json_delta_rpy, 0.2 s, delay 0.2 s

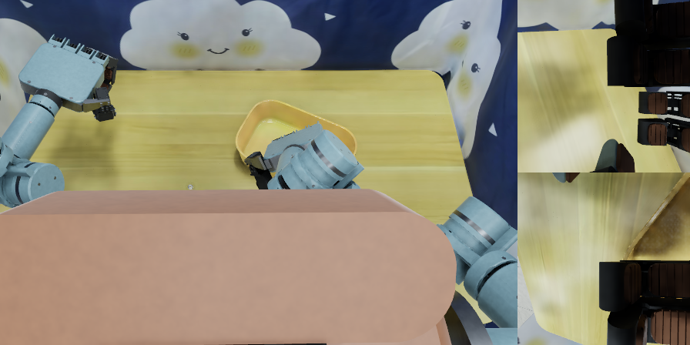R 359 -104 69, -61 -29 -74, -76 49 43, 142, tips -77 -43 124, -124 -202 94, -99 -215 89, -14 -81 61, 5 -92 52. L 508 274 167, 2 15 -99, 100 9 4, 21, tips -72 82 101, -70 109 105, -48 122 106, -12 82 60, 8 91 52. Camera 8 -14 846, 44 -2 -90, -1 -100 1

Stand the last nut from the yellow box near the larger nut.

{"right": {"position": {"x": 2.3, "y": -6.8, "z": 0.1}, "rotation": {"roll": 0.0, "pitch": 0.0, "yaw": 0.6}, "grip": 1.00}, "left": {"grip": 0.15}}
